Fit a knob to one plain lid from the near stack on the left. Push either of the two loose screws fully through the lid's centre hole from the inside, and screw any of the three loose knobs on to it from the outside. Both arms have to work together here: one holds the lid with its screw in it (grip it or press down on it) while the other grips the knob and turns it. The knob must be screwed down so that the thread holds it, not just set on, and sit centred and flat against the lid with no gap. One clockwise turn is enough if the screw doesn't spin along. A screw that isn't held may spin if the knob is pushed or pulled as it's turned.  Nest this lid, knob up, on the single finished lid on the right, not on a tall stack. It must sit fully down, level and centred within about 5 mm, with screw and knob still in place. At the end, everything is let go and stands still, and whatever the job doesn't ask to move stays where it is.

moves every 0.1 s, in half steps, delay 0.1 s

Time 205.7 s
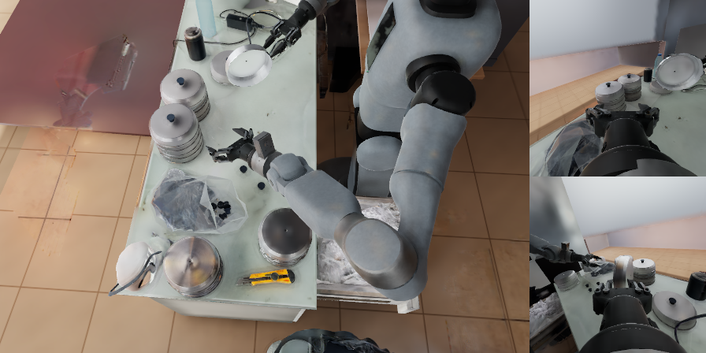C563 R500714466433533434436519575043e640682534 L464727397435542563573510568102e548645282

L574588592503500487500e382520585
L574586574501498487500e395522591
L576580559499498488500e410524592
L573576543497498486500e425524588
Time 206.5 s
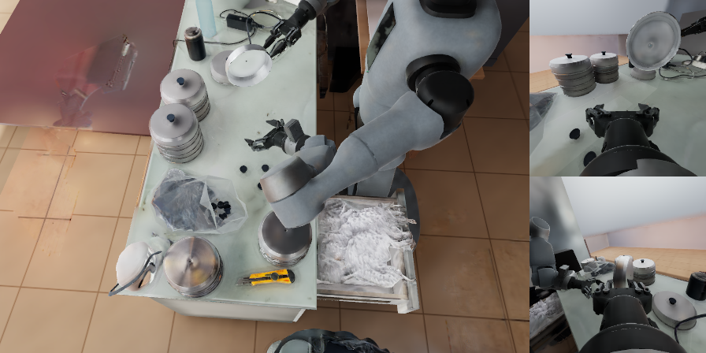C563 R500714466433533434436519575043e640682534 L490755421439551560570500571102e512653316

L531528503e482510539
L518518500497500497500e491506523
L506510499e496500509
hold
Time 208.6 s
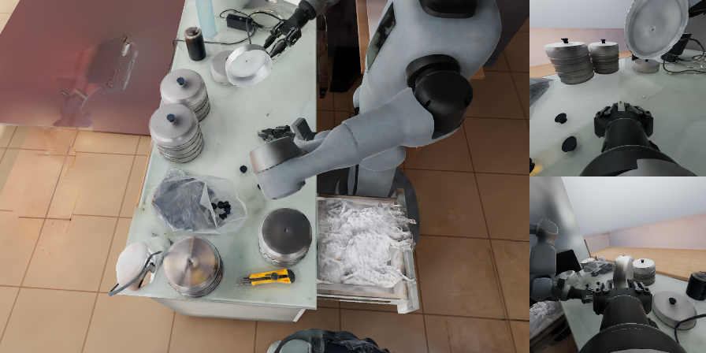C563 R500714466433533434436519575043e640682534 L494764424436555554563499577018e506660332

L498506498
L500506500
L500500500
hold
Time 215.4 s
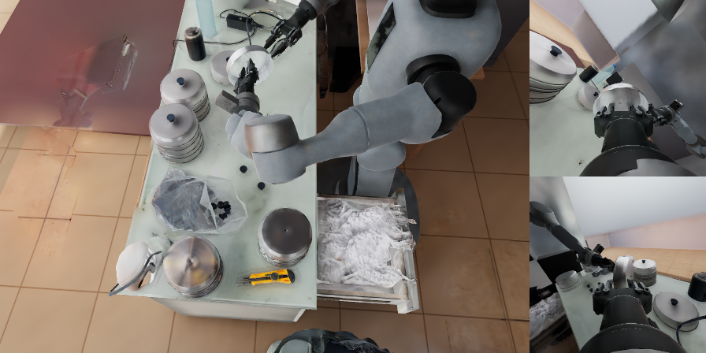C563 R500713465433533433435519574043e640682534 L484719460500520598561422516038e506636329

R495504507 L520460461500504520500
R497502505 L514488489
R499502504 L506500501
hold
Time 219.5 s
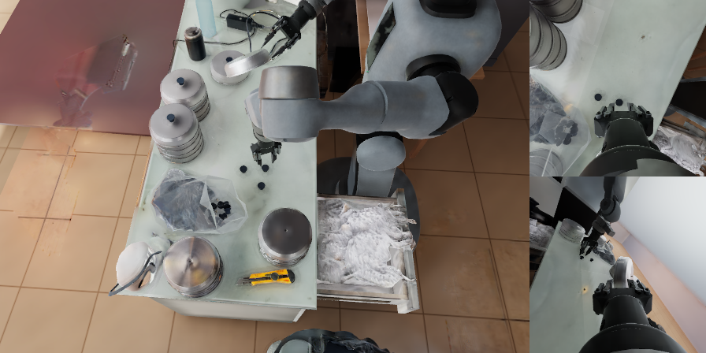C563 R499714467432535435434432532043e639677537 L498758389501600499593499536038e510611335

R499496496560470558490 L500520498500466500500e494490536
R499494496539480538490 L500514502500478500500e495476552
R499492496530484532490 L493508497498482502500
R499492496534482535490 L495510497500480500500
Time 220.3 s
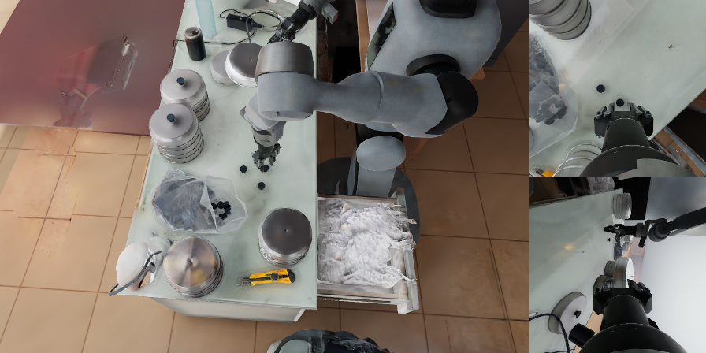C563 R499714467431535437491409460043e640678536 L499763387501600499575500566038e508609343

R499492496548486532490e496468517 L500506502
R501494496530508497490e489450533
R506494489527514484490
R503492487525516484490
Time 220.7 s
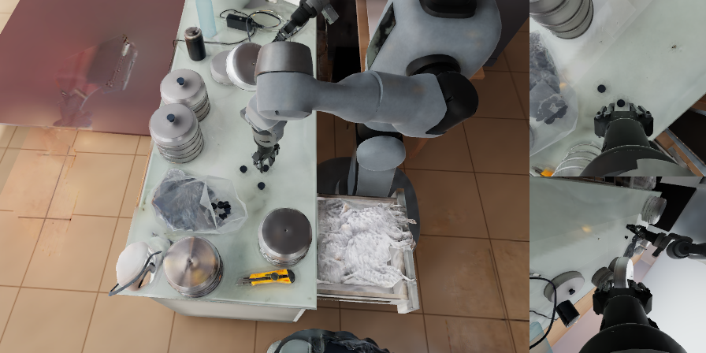C563 R499715468429545447503426433043e639675538 L498764387501600499575500567038e508610344

R501488485515508493490
R502486483
R501494496
R500496498
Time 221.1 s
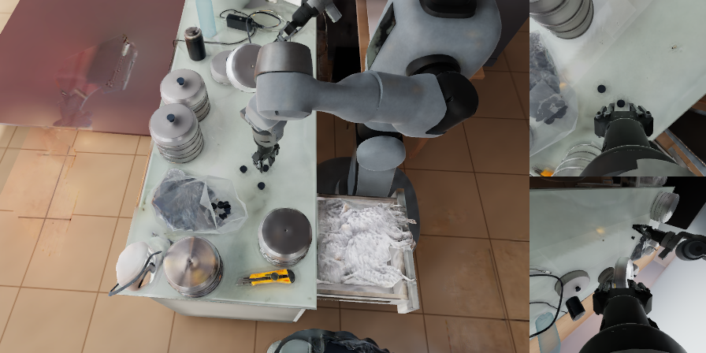C563 R499714467429554455496433426043e636672541 L498764387501600499575500567038e508610344

R499498496
R499498496
R500496498
hold
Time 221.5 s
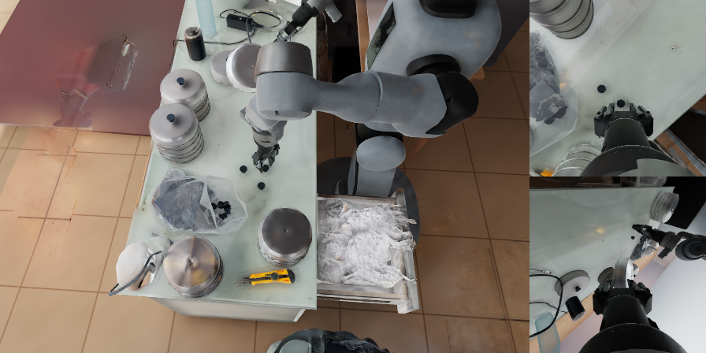C563 R499714467429554455496433426043e635672541 L498764388501600499574500567038e508610344

hold
hold
hold
L500500500500500500487
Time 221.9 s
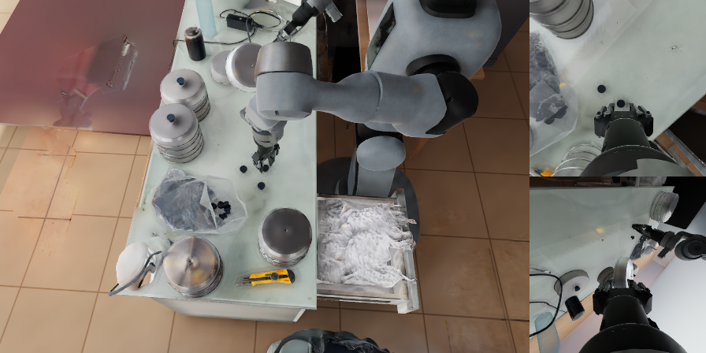C563 R499714467429554455496433426043e636672541 L498764388501600499574500567038e508610344

L498500500500500500487
L498500500500500500464
L500500500500500500471
L502500500500500498477
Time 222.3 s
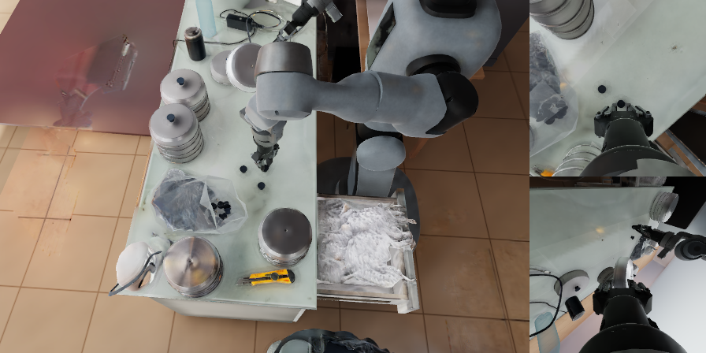C563 R499714467429554455496433426043e636672541 L498764388500600499574501567024e508610344

L502500500500500498477
L500500500500500500477
L500458508504502501490
L500416516507502503490
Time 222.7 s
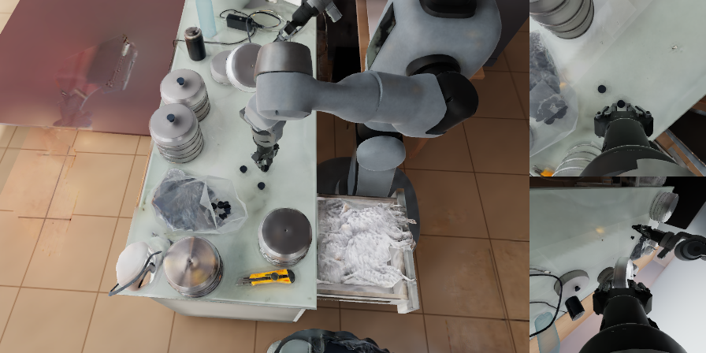C563 R499714467429554455496433426043e636672541 L498763388501600499574500567024e509608344

L493404541514502509490e546422484
L499416560519504510490e543434489
L500422564521504512490
L497418570525504513490
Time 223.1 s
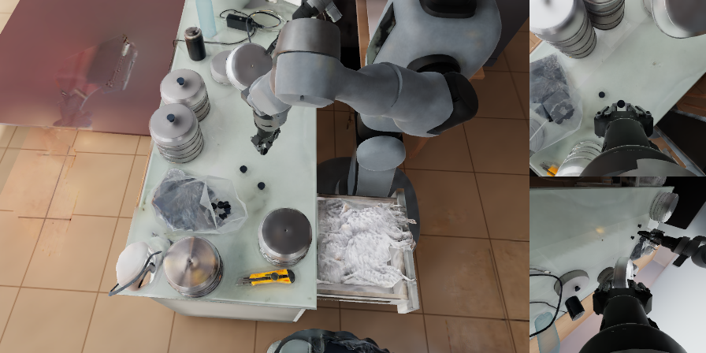C563 R499714467429554455496433426043e636672541 L497745396495599509576498565024e517596340

L497418572525504513490
L497418572523504513490e541458483
L498420574523504511490e539462489
L495422573523506511490
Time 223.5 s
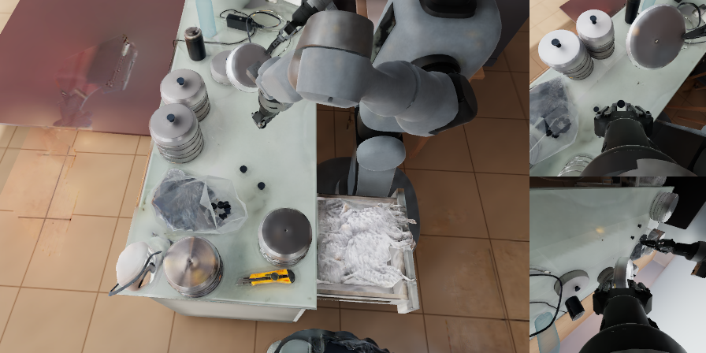C563 R499714467429554455496433426043e636672541 L496729410486595526577494563024e524589334

L494426577521504512490
L493428581519504512490
L495434587519504510490
L493438588519502510490
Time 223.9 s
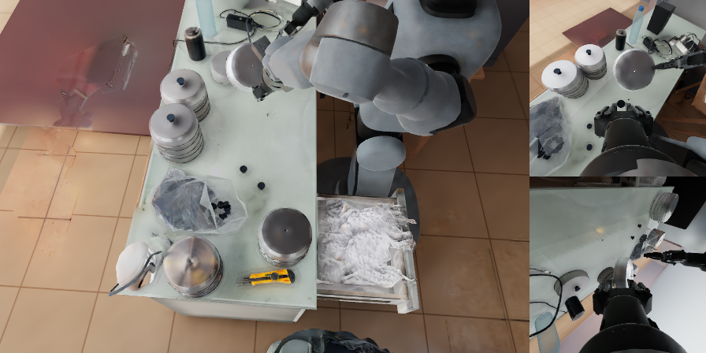C563 R499714467429554455496433426043e636672541 L495715426480589540579491560024e529585333

L489438588517502511490
L489438590517504511490
L492460555510502506490
L496486517
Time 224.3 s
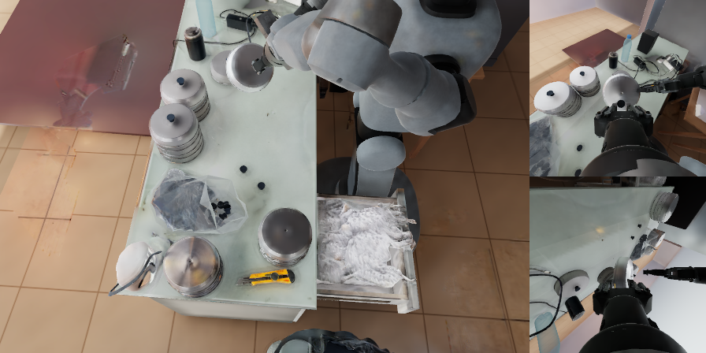C563 R499714467429554455496433426043e636672541 L493704443475583550581489558024e529583337

hold
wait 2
L490510512e487506515
L477534536e466522542
L475540542e459528548
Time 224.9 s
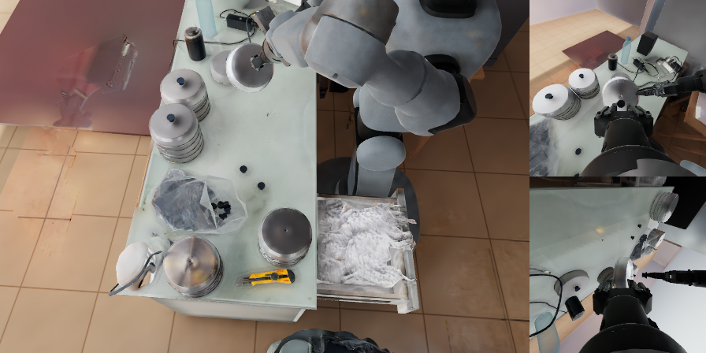C563 R499714467429554455496433426043e636672541 L492705446475583550581489558024e527584339

L485522524e479516525
L492502508
hold
hold
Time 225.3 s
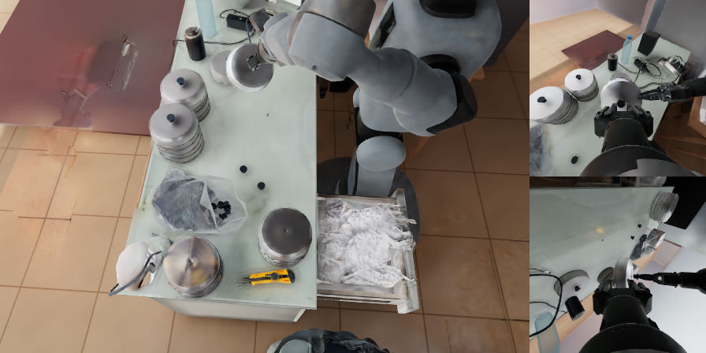C563 R499714467429554455496433426043e636672541 L489709450475583550581489558024e523587345

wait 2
L498502502
L499506504
L499508504e483524487
L499508504e480528484
L498504502
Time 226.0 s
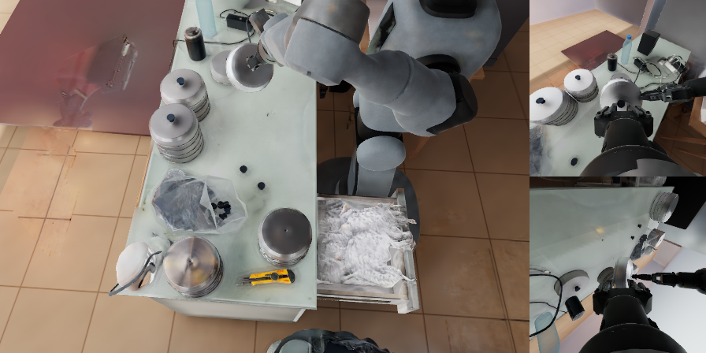C563 R499714467429554455496433426043e636672541 L489710450475582551581490558024e521589344

hold
hold
hold
L500498500489540523490
L500500500476578548490
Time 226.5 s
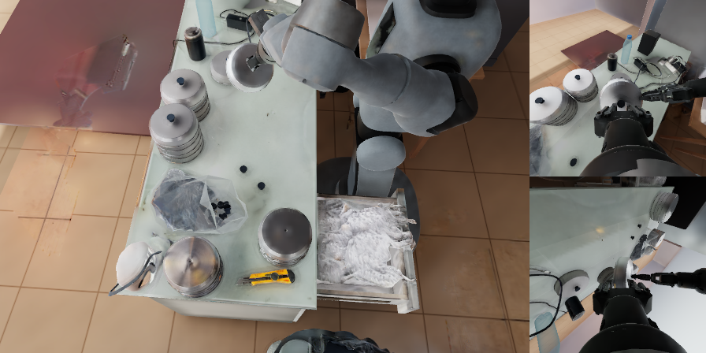C563 R499714467429554455496433426043e636672541 L489710451475582551585493553024e520590344

L500500500472588557490
L500500500472588557490e511484520
L500500498470590558490e507488515
L500500500471590555490
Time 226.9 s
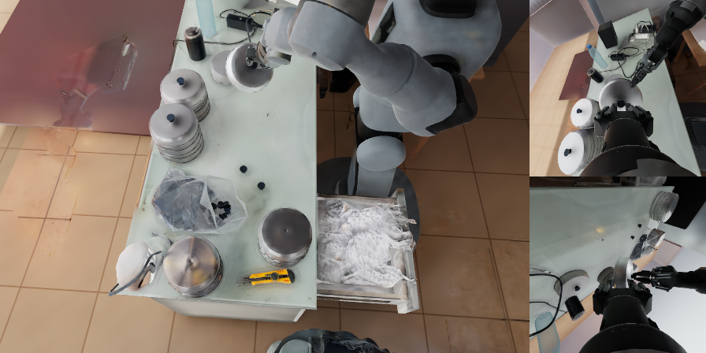C563 R499714467429554455496433426043e636672541 L489709453474582551592537488024e523585349

L500500500471590555490
L500500498472588557490e521476528
L502500498472588557490e515484521
L502500500471588555490
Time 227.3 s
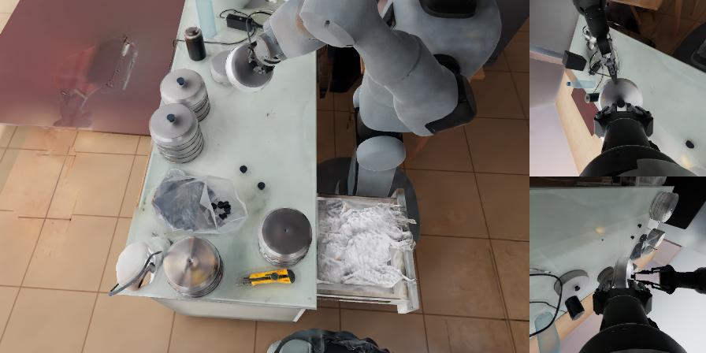C563 R499714467429553455496433426043e636672541 L490709454473581551541558429024e528580356

L500500500470590558490
L500500500472590557490e521482530
L500500498471590555490e514490517
L500500500471588555490
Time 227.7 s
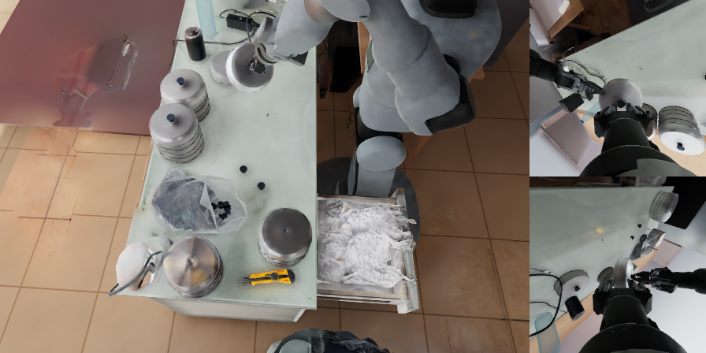C563 R499714467429553455496432426043e636672541 L492710454473581552462541417024e532576364

L500500500472590557490
L500500500472590557490e500500498
L500500500473588555490e491504488
L500500500473588555490
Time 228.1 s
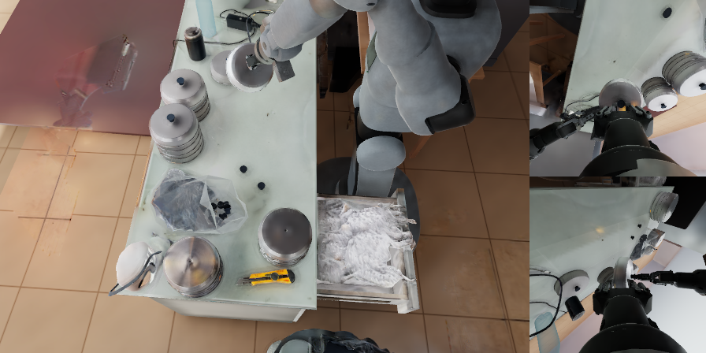C563 R499714467429554455496433426043e636672541 L493711453474581553409497460024e535574367

L500500500471588555490
L500500500472588557490e494504493
L498500500485550532490e491506488
L500500500497512507490
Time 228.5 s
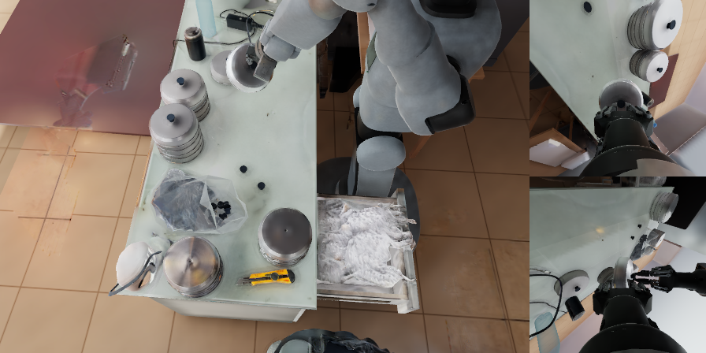C563 R499714467429554455496433426043e636672541 L493712452475581553412458522024e534574367

hold
hold
hold
L500500500492528518490
L500502500481558537490
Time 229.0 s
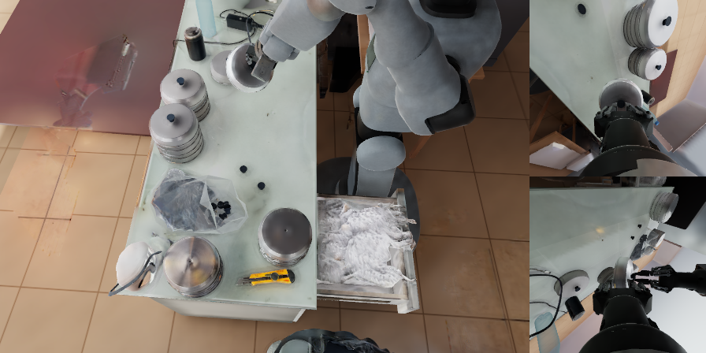C563 R499714467429554455496433426043e636672541 L493712452475581553416455529024e534575366

L498502500477568544490e495504495
L498502500479566544490e489506488
L498502500480566541490
L500500500478566542490
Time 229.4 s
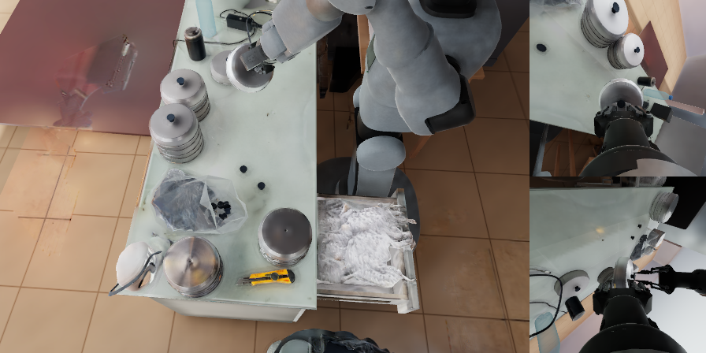C563 R499714467429554455496433426043e636672541 L492713451476582553457442570024e534575366

L500500500479566544490e497502495
L500500500479566544490e491506488
L500498498489538523490
L501494496497508505490
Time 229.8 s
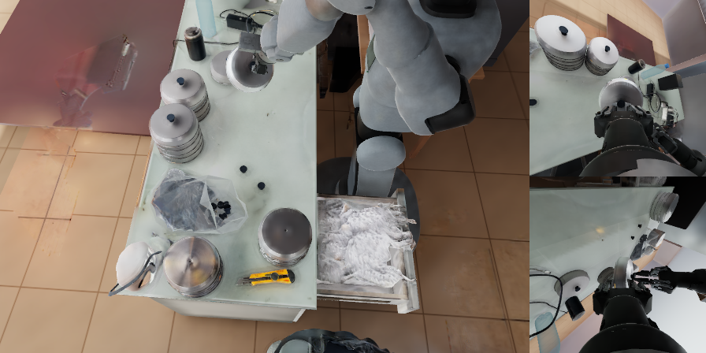C563 R499714467429554455496433426043e636672541 L490712450476582552511449585024e533575365

L502496498e488508472
Le487508476
hold
hold
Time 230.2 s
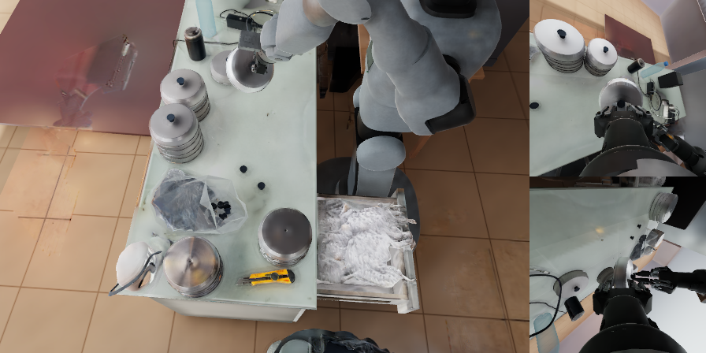C563 R499714466429553454496432426043e636672541 L491712450476582552513450586024e532576362

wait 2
L500502500500500500519
L498502502500500500519
L509466476500500500516e515488448
L519428449502498498505e548468410
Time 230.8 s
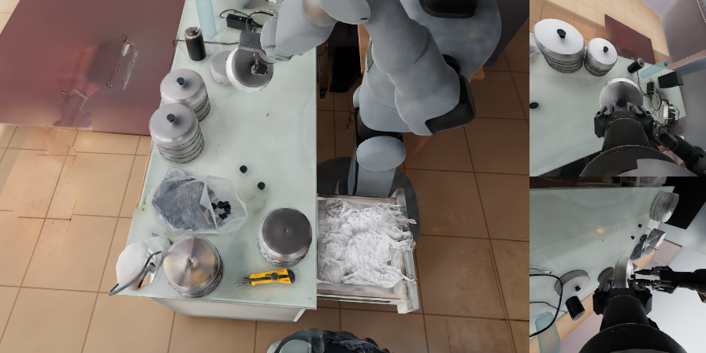C563 R499714467429554455496433426043e636672541 L491711449476582551513450586038e533575360

L521416430505488493500
L521430420506482489500
L517436410505478487500
L515436409505478487500
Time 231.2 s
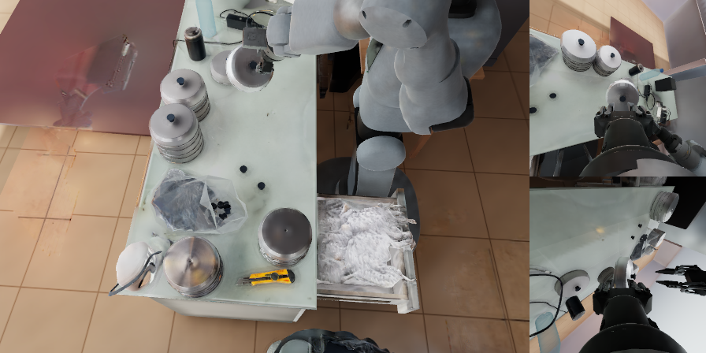C563 R499714467429554455496433426043e636672541 L495695436476582552502447585041e545570341

L509462447505486493500
L502490481e523494491
L503504495e506494509
L499502496
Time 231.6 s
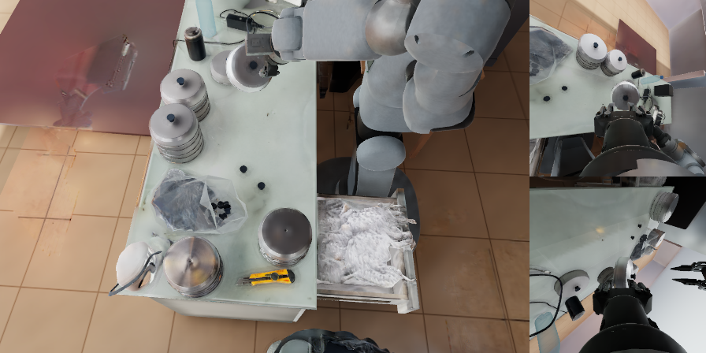C563 R499714467429554455496433426043e636672541 L496689427475581552493445583041e555568331

hold
hold
R492500508494506501490e505508495
R470498531480524502490e516526480
R448504569464548502490e528550461
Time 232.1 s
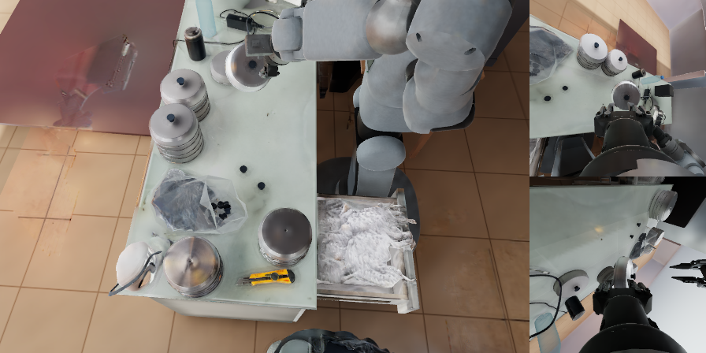C563 R498713468426551456494430429043e637674540 L496689427475582552493445583041e555568331

R438516600451566501490e533568444
R442538617445574500490e532578430
R458562618442574496490e526582423
R477578601445566494490e518574424
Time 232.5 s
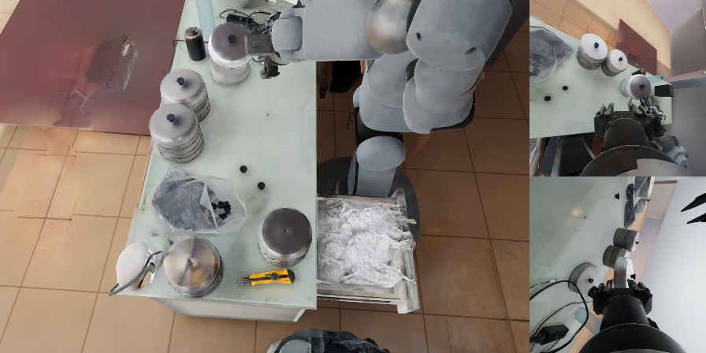C563 R486717489410538479470411467043e642686529 L496689427475582552493445583041e555568331

R492574574457552493490e511560436
R498552539474532495490e503538458
R499524515489512498490e500516482
R498508502
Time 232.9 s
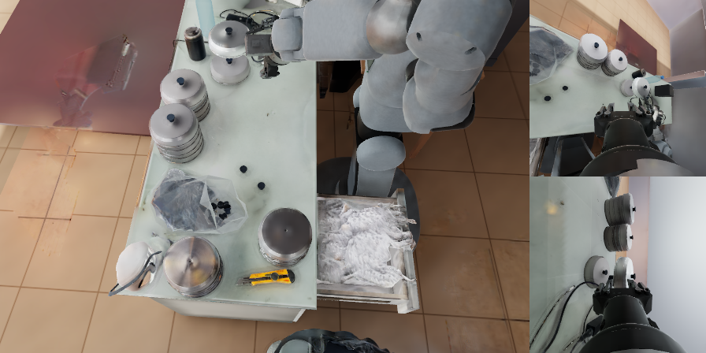C563 R484729502408539498461408501043e644697518 L496689427475582552493445583041e555568331

hold
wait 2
R500524500
R500544500
R502552502
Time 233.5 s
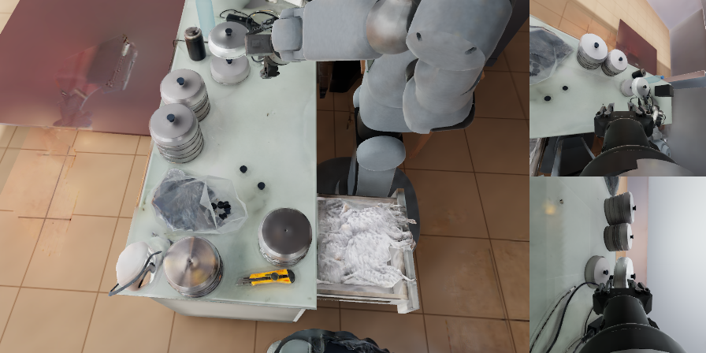C563 R484731502407538498462407502043e644698517 L496689427475582552493445583041e555568331

R502530502
R500524500
R500524500
R500526500
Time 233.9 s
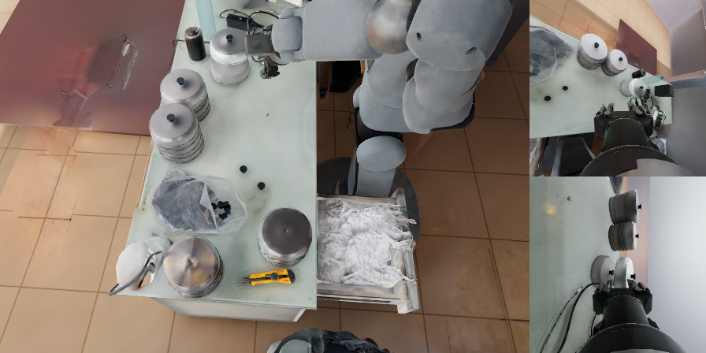C563 R484738502408538498462408502043e644699516 L496689427475582552493445583041e555568331

R500522500
R500516500
R502514500
R500514500
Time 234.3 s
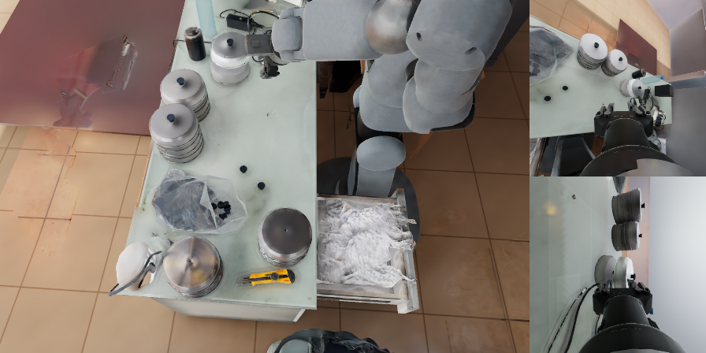C563 R484742502408538498462408502043e644700516 L496689427475582552493445583041e555568331

R500514500
R500514500
R500508500
R500506500
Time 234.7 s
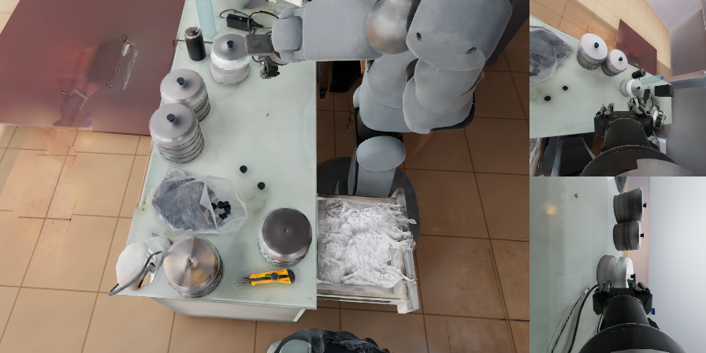C563 R484744502408538498462408502043e644700515 L496689427475582552493445583041e555568331

R500502500
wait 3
R500504498
R497508497
R495510495
R495510495
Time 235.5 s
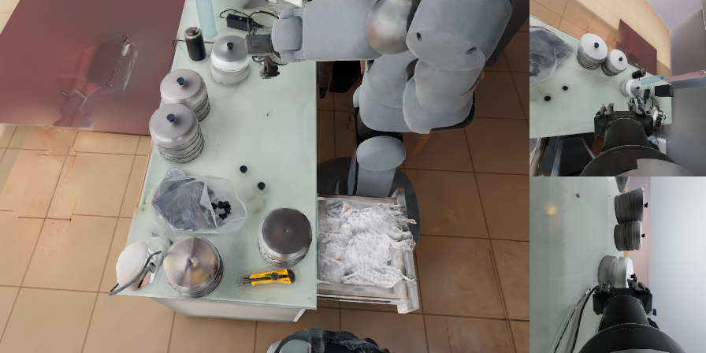C563 R483745502408539498461408502043e643701515 L496689427475582552493445583041e555568331

R495510497
R496512499
R496510499
R496510499
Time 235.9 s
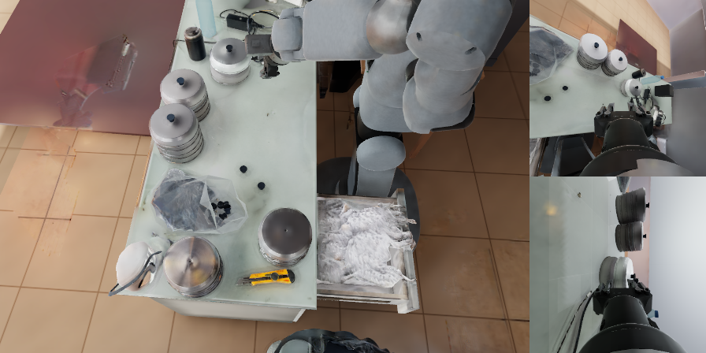C563 R483747501408539498461408502043e642702514 L496689427475582552493445583041e555568331

R495510497
R495512497
R495510497
R496508501
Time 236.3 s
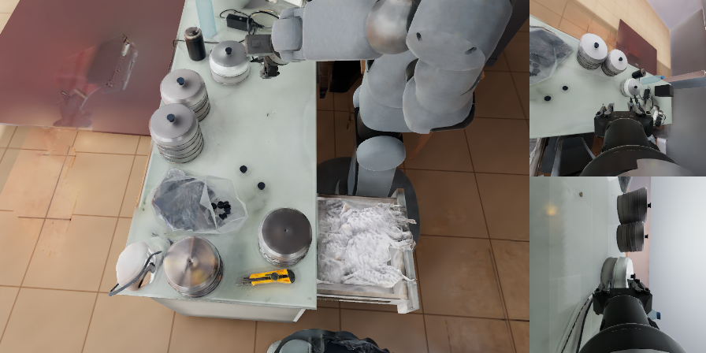C563 R482749500408539498461408502043e641703514 L496689427475582552493445583041e555568331

R498508500
R500510502
R500512500
R498512500
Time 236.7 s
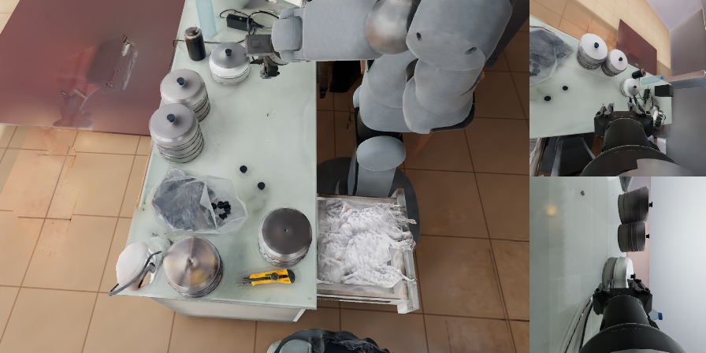C563 R481751500408539498461408502043e641704513 L496689427475582552493445583041e555568331

R500512500
R500512500
R500514500
R500508500
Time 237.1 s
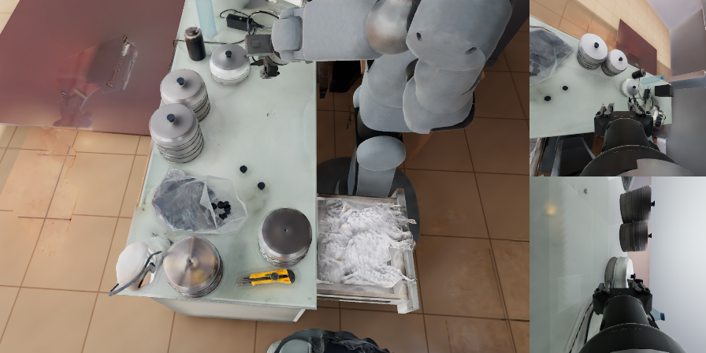C563 R481754500408539498461408502043e640705513 L496689427475582552493445583041e555568331

R500508500
R500510500
R500512500
R500506500
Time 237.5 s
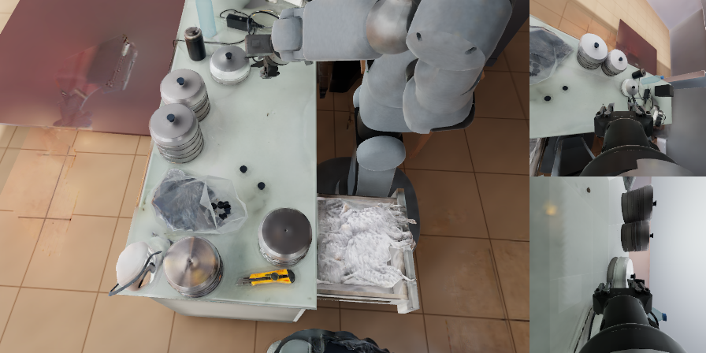C563 R481755500408538498461408502043e640705513 L496689427475582552493445583041e555568331

hold
hold
hold
R502502500502500500515
R502502500502500500515
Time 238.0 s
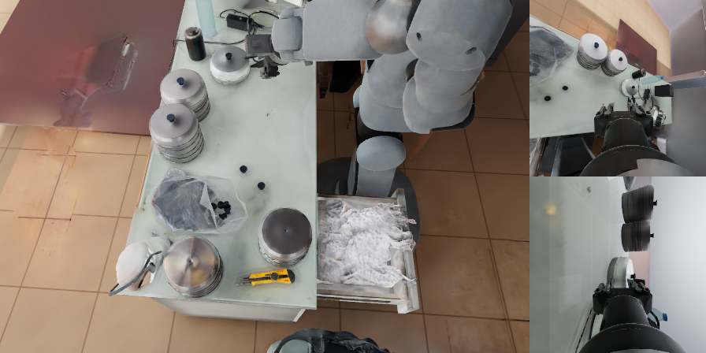C563 R481756500408538498462408502043e640705512 L496689427475582552493445583041e555568331

R513498501500500500514
R523494501500500500505
R541468501
R556440502
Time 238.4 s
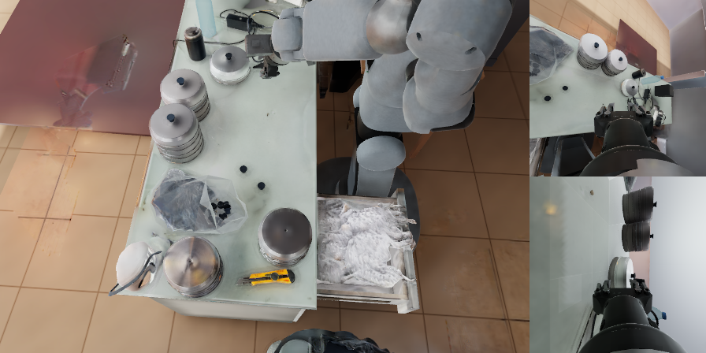C563 R485755500408538498462408502057e643702512 L496689427475582552493445583041e555568331

R562420503
R564414502
R539446500
R514482497
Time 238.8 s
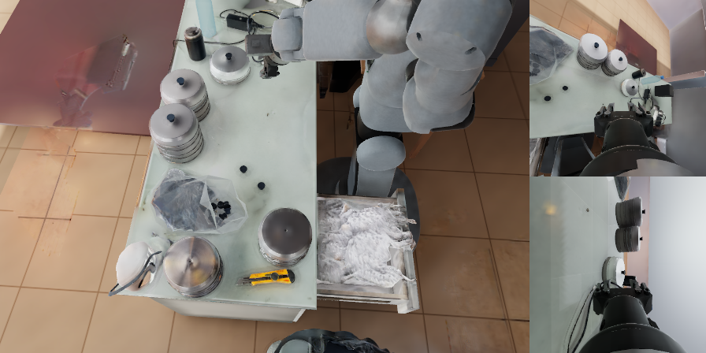C563 R496740501408538498462408502057e654691513 L496689427475582552493445583041e555568331

hold
hold
hold
hold
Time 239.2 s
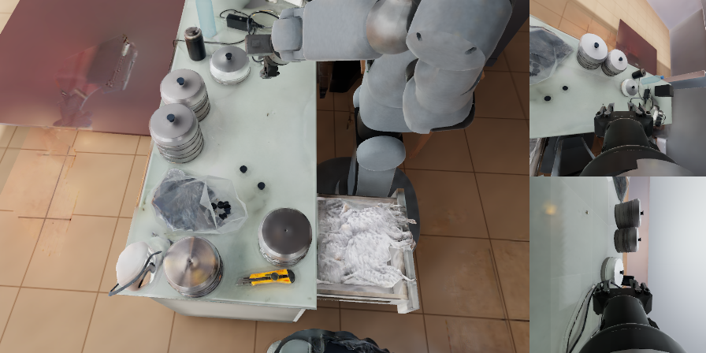C563 R497739500408538498462408502057e655689513 L496689427475582552493445583041e555568331

hold
hold
hold
hold
